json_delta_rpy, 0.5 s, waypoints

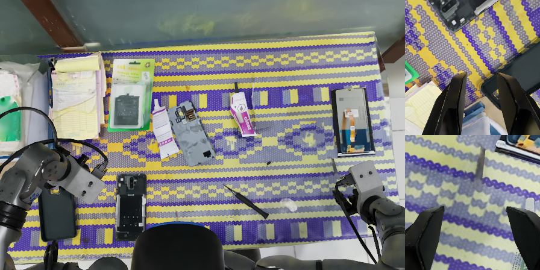R 162 -361 45, 45 14 -88, 29 -96 -1, 58. L 203 233 120, -8 -11 -99, -81 59 0, 28. Camera 109 -22 937, 21 -1 -98, -4 -100 0

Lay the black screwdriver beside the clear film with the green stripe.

{"right": {"position": {"x": 13.4, "y": 50.1, "z": 0.8}, "rotation": {"roll": 1.0, "pitch": -2.6, "yaw": 7.0}, "grip": 0.63}, "left": {"position": {"x": 0.2, "y": -0.1, "z": 0.1}, "rotation": {"roll": -0.1, "pitch": 0.0, "yaw": -0.1}, "grip": 0.36}}
